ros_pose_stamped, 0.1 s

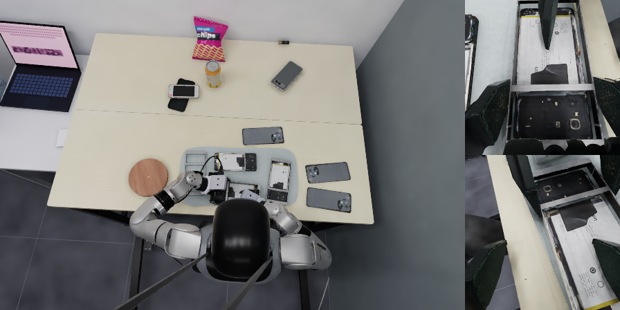R 154 6 22, 19 77 -61, 96 -28 -6, 82. L 196 50 25, -2 -77 -64, -100 1 2, 76. Camera -22 26 1009, 34 1 -94, 7 -100 1
right_pose: {position: {x: 0.1544, y: 0.0062, z: 0.0218}, orientation: {x: -0.728, y: -0.525, z: -0.336, w: 0.286}}
right_gripper: {position: 0.0817}
left_pose: {position: {x: 0.1962, y: 0.0496, z: 0.0248}, orientation: {x: 0.639, y: -0.643, z: 0.292, w: 0.306}}
left_gripper: {position: 0.0756}

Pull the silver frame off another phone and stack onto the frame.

right_pose: {position: {x: 0.1553, y: 0.0033, z: 0.0336}, orientation: {x: -0.724, y: -0.524, z: -0.344, w: 0.287}}
right_gripper: {position: 0.0818}
left_pose: {position: {x: 0.1962, y: 0.0497, z: 0.0248}, orientation: {x: 0.639, y: -0.643, z: 0.291, w: 0.306}}
left_gripper: {position: 0.0611}
